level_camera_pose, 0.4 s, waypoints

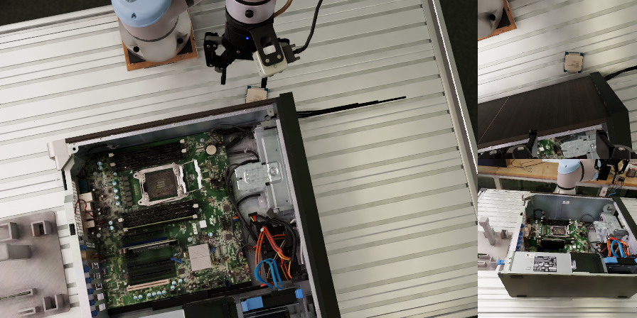R 6 1100 306, -5 92 -40, 100 2 -9, 66. Camera 1335, 0 99 15, 100 0 0
R502775327495592460600502491066

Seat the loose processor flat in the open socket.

R506777332494589455599500488066
